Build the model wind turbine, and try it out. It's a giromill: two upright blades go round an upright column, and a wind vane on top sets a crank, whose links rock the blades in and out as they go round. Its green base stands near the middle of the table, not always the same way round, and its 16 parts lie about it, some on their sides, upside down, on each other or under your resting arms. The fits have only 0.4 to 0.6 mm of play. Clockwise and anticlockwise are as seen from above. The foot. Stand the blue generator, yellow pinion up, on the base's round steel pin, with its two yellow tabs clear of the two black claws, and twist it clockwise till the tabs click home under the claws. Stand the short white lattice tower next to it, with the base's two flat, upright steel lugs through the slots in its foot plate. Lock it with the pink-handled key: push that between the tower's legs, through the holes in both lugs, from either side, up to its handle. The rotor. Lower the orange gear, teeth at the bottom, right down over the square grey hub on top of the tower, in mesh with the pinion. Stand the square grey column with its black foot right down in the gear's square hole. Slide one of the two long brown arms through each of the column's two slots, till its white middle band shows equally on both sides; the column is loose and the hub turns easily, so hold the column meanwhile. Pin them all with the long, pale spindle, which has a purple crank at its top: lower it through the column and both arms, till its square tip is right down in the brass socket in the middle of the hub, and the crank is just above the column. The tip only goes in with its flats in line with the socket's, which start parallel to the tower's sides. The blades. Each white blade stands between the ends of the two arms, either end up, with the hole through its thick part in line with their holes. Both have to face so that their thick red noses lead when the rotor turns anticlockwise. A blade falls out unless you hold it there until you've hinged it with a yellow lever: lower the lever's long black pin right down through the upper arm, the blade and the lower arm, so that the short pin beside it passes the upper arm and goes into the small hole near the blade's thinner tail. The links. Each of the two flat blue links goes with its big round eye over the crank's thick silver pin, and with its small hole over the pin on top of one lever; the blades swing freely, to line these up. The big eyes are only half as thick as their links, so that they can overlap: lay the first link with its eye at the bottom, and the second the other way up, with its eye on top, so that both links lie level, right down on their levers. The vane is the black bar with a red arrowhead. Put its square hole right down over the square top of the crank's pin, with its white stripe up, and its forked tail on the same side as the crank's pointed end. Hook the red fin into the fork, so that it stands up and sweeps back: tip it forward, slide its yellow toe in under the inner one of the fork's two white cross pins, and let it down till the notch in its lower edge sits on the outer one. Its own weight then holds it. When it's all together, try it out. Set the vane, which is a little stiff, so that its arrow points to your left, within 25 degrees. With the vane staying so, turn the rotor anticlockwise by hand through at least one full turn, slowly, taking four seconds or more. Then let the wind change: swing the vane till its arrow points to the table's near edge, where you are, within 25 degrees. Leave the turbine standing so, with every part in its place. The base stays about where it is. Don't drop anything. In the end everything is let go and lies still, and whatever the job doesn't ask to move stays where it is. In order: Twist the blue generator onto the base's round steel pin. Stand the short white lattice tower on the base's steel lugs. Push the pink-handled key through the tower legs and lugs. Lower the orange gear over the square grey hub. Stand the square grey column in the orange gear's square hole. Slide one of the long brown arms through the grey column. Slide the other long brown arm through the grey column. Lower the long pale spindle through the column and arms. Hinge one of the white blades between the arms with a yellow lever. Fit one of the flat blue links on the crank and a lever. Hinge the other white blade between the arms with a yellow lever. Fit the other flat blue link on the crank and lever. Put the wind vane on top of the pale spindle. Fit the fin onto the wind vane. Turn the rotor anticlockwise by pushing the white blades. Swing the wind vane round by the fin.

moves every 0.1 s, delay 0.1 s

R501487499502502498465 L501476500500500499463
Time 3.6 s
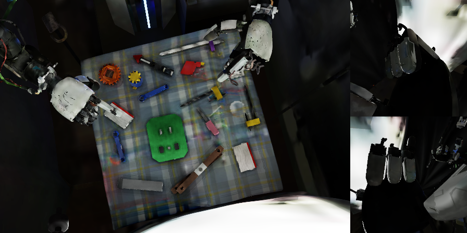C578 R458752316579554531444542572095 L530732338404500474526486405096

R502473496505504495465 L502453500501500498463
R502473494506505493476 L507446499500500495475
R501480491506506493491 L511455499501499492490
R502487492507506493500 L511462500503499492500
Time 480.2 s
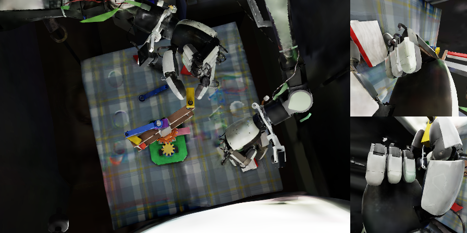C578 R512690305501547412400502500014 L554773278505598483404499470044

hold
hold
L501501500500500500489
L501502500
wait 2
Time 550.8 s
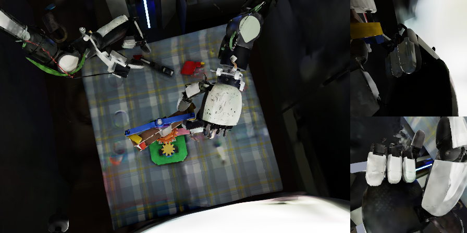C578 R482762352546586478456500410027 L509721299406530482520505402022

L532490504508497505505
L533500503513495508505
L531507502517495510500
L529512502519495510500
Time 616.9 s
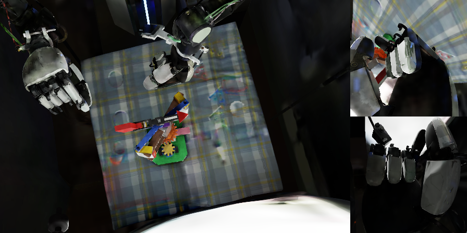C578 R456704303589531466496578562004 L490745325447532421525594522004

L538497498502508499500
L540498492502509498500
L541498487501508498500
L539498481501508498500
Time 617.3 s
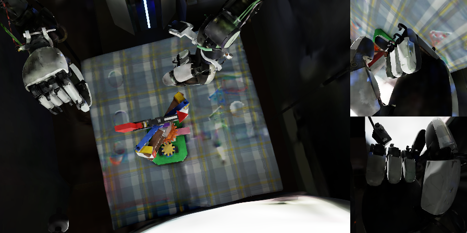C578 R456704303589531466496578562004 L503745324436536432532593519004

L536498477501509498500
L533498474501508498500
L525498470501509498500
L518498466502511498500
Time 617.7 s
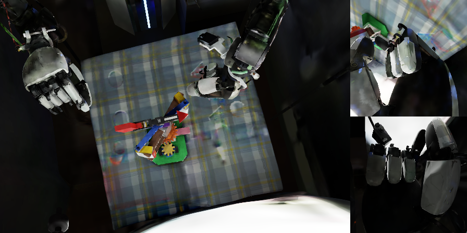C578 R456704303589531466496578562004 L517745317427540444539591515004

L514498465501510498500
L506498476500504499500
L495497482500502500500
L490498484501504500500
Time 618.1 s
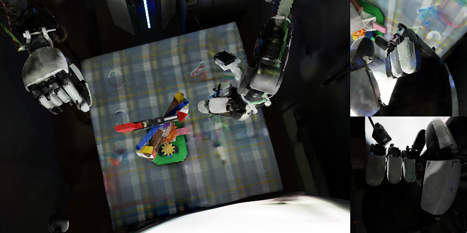C578 R456704303589531466496578562004 L521745307423543452542590512004

L487498483500504500500
L488497485500503500500
L489498491
L490498494
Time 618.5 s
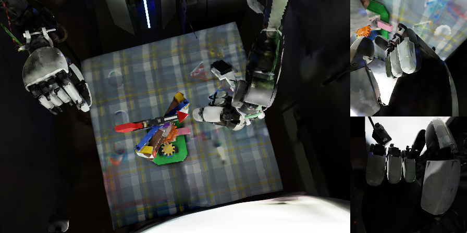C578 R456704303589531466496578562004 L517745302421543456543590510004

L491498497
L491498497
L491498497
L491498497
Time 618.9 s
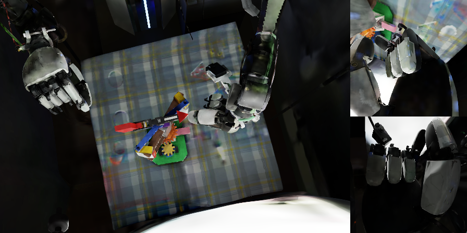C578 R456704303589531466496578562004 L515745301421543456543590510004

L494498498
L497498499
L499497499
L500497499
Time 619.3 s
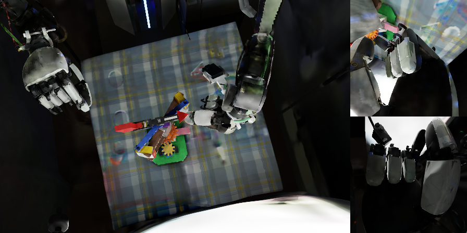C578 R456704303589531466496578562004 L513745300421543456543590510004

L499498500
L499498500
hold
hold
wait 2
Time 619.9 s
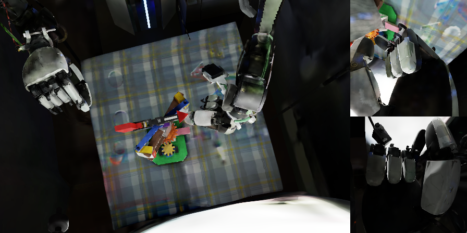C578 R456704303589531466496578562004 L513744300421543456543590510004

L499500503500498500500
L498500506500496501500
L497500509500497501500
L500500508499496501500
L501501505
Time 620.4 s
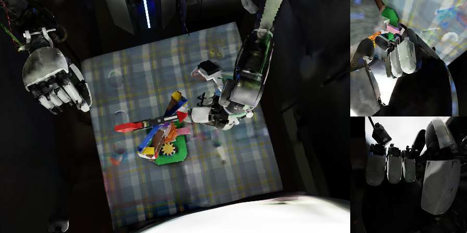C578 R456704303589531466496578562004 L511744302423542452542590512004

L500501506500498501500
L498501506500497501500
L498501509500496501500
L497501509500496501500
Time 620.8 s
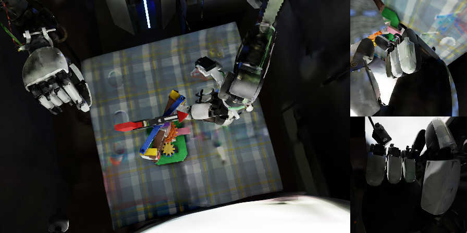C578 R456704303589531466496578562004 L510744304425540447539591514004

L498501508
L498502507500498500500
L498502507500496501500
L497502508500496501500
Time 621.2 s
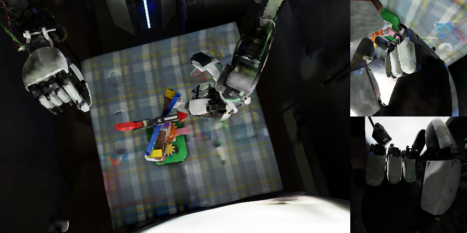C578 R456704303589531466496578562004 L508743306427539443537591515004

L497502509500496501500
L497502508
L497502507500498500500
L497502506500496500500
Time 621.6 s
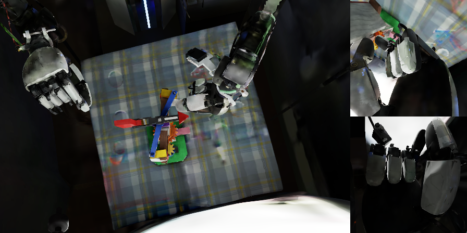C578 R456704303589531466496578562004 L507743308430538439535592517004

L496502508499496501500
L495502508499497501500
L496502507
L496502507500498500500
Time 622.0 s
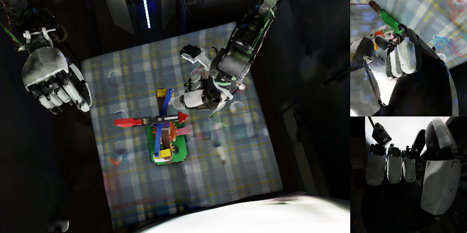C578 R456704303589531466496578562004 L505743309433536435533593517004

L495502507500496500500
L494502508500497501500
L493502508500497501500
L495502506
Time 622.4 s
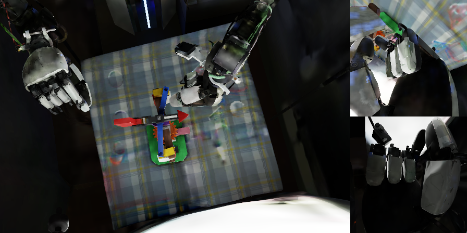C578 R456704303589531466496578562004 L503743311437535431531593519004

L495502506500498500500
L494502505500497501500
L493502505500497501500
L493502505500497500500
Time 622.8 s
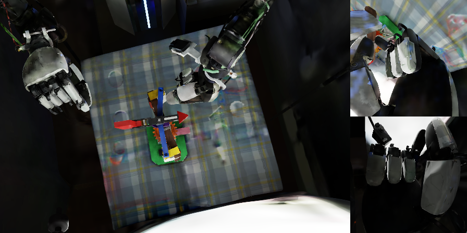C578 R456704303589531466496578562004 L501743313440535428529593521004

L494502505500498500500
L494502504500498501500
L493502503500497501500
L492501503499496501500
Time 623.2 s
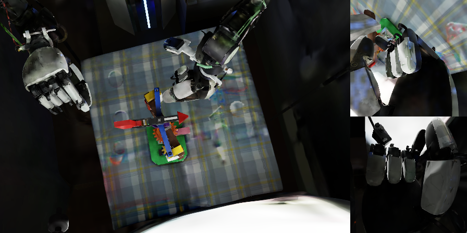C578 R456704303589531466496578562004 L498744314443534425527594522004

L491501504499497500500
L493501504500498500500
L493501503500498501500
L493501502499497501500
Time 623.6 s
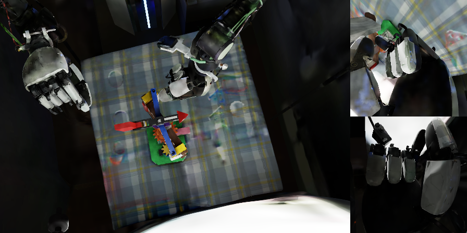C578 R456704303589531466496578562004 L496743314447533422525594523004

L491502502499497501500
L491501502500497500500
L492501502500498500500
L491501502499498500500
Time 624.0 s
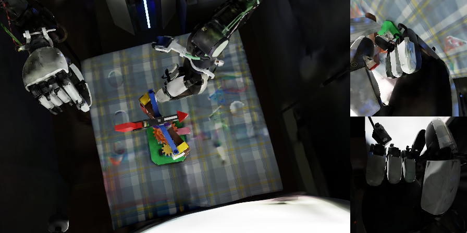C578 R456704303589531466496578562004 L494743314451532419523594523004

L491501501499497501500
L490502502500498501500
L489502502500498501500
L490501501500498500500
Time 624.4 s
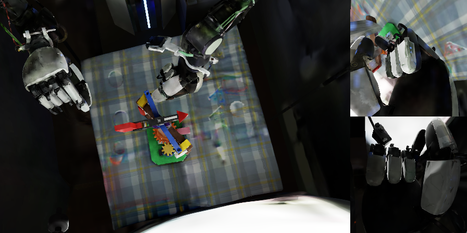C578 R456704303589531466496578562004 L492743314455531416521595524004

L490501501499498500500
L490501500499498501500
L490501500499498501500
L490502500500497501500
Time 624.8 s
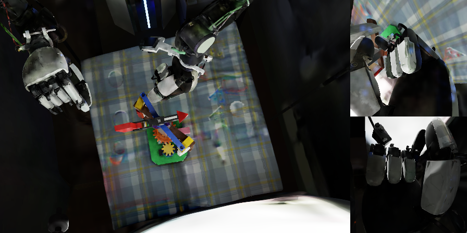C578 R456704303589531466496578562004 L489743313460530413519595524004

L491502501
L491501500499499500500
L492501498499497500500
L491502498499497500500
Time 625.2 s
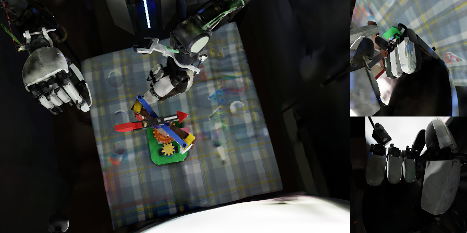C578 R456704303589531466496578562004 L487743312464529411517595524004

L490502499500497501500
L492502499
L492501498500498500500
L492501497499497500500
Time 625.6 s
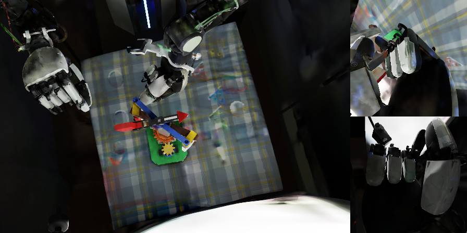C578 R456704303589531466496578562004 L484743312467529410516596525004

L491501497499497500500
L492502497499497501500
L493502497
L494502497500498500500
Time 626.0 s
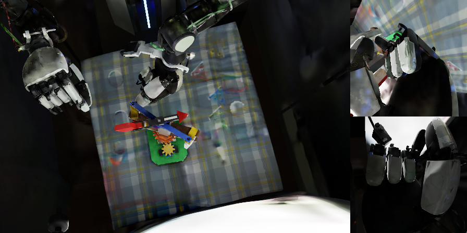C578 R456704303589531466496578562004 L481743310471527408514596524004

L494501495500497500500
L493501495499497500500
L493501495499496500500
L494501497
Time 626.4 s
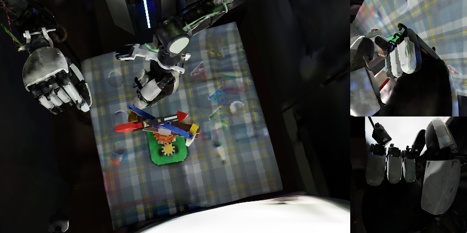C578 R456704303589531466496578562004 L479743308476526406512596524004

L494502496500498500500
L495502495500497500500
L495501494499496500500
L494501494499496500500
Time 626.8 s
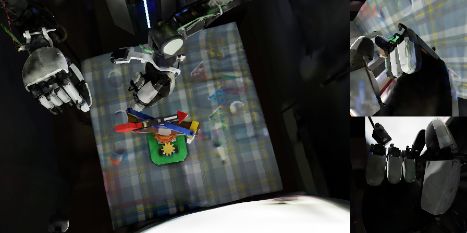C578 R456704303589531466496578562004 L478743306480526405510597524004

L494502496
L495502496500498500500
L496502494500496501500
L496502493499496500500
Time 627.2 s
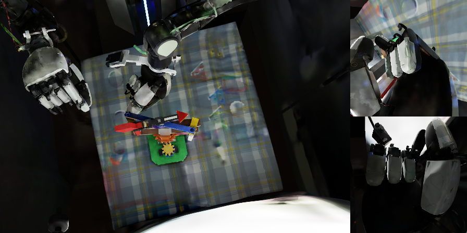C578 R456704303589531466496578562004 L476743304485525404508597524004

L496502494499496500500
L496502495
L497502495500498500500
L498502493499496500500
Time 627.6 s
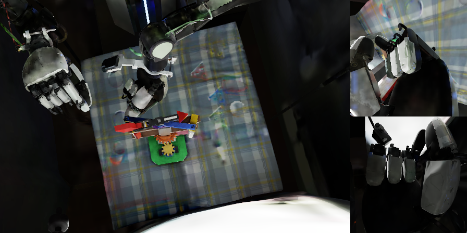C578 R456704303589531466496578562004 L475743301489524403507597523004

L497502493499496500500
L497502493500496500500
L497502495500497500500
L498502495500497500500
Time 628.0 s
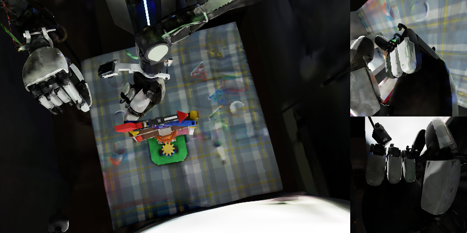C578 R456704303589531466496578562004 L475743298495523403505597523004

L498501494499497500500
L498501493499496500500
L498502493499496500500
L499502494500497500500
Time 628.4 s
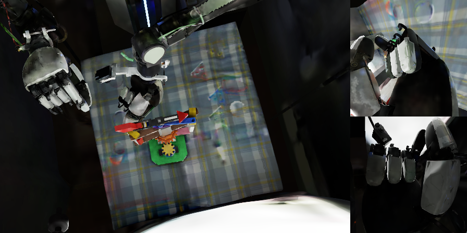C578 R456704303589531466496578562004 L474743296500522402504598522004

L499502494500497500500
L500502493499496500500
L499502493499496500500
L499502493499496500500
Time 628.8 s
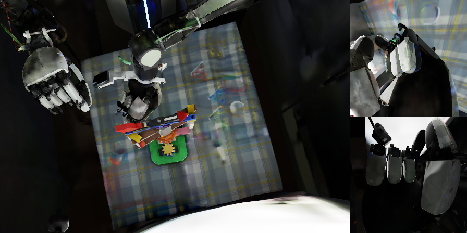C578 R456704303589531466496578562004 L475743293505521402502598521004

L499502495500497500500
L500502495500497500500
L500502494499496500500
L501502493499495500500
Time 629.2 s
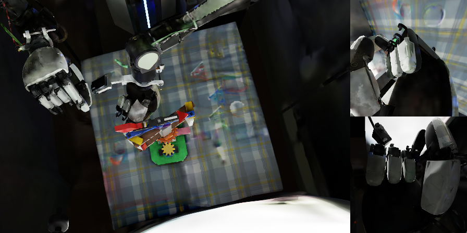C578 R456704303589531466496578562004 L475743291510520403501598520004

L501502493499496500500
L500502494500497500500
L501502494500496500500
L501502494499495500500
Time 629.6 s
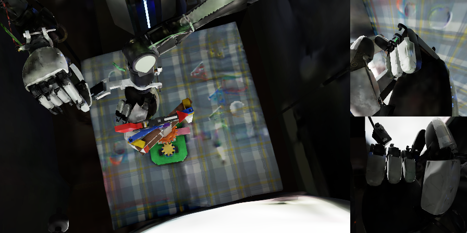C578 R456704303589531466496578562004 L476743288516519403499598519004

L501501494499496499500
L501502494499496499500
L502502495500496500500
L502502495500496500500
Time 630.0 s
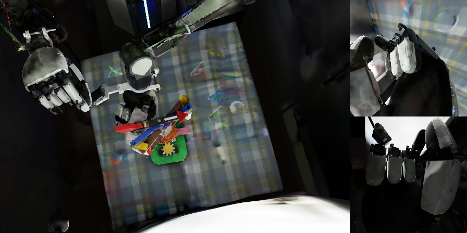C578 R456704303589531466496578562004 L477743285522518404498598518004

L503502495499495500500
L503501494499495500500
L503502494499495500500
L503502495499496500500
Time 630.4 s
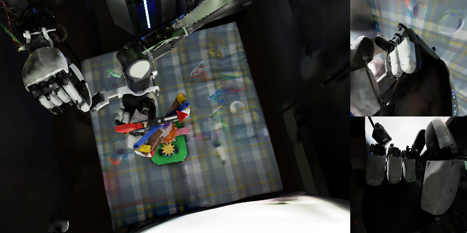C578 R456704303589531466496578562004 L478743283530517406496598517004

L501502498
hold
L499502500
L499502500
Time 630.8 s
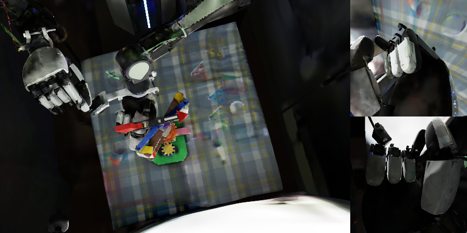C578 R456704303589531466496578562004 L479743282531517406496599516004

L499502500
hold
hold
hold
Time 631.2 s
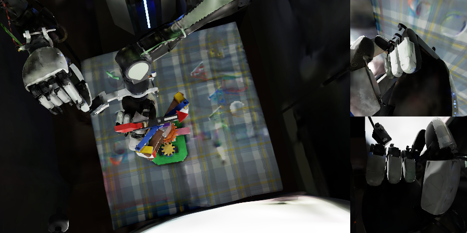C578 R456704303589531466496578562004 L478743283531517406496599516004

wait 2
L493500509502508499500
L486500518503516499500
L486499527504518500500
L491499530503518500500
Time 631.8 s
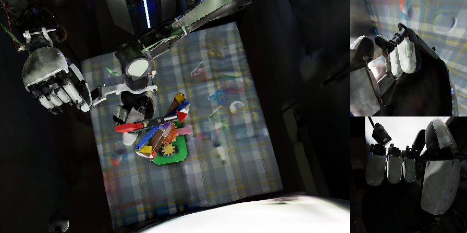C578 R456704303589531466496578562004 L474744287517519403501598519004

L497498532503518500500
L500498535503518500500
L507498536503517500500
L511497536503517499500
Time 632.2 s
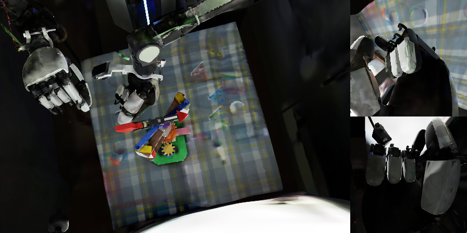C578 R456704303589531466496578562004 L471745303487524404509597523004

L511497523502510500500
L514497522502508500500
L516498528502512499500
L517498526502511499500
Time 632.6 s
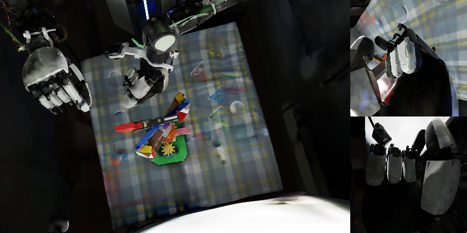C578 R456704303589531466496578562004 L474745314470527408515596524004

L523498523502509499500
L527498524502511499500
L529498523502510499500
R511507499500501499500 L534497519501508499540
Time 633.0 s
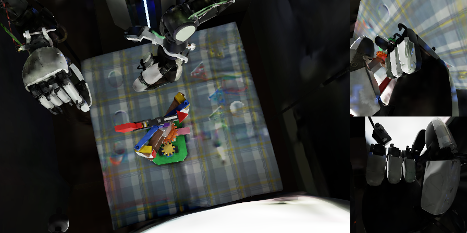C578 R456704303589531466496578562004 L483745323456531416521595524004

R522514499 L536496517501508499540
R532518500502500497500 L538495515501507499536
R536518503503500497500 L540494509501505499524
R536517504502500497500 L541493506501505499516
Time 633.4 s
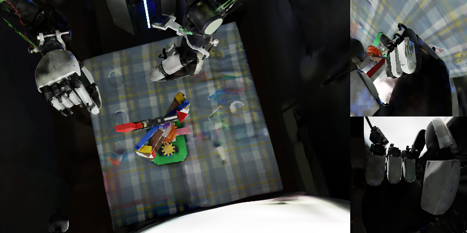C578 R462708302587532463498578562004 L494744330446533422526594522034

R536516505502500497500 L541493504501504499510
R531514503502499497500 L541492502501504499507
R526511501502499497500 L542492499501504499506
R520509499 L543492498501504499505
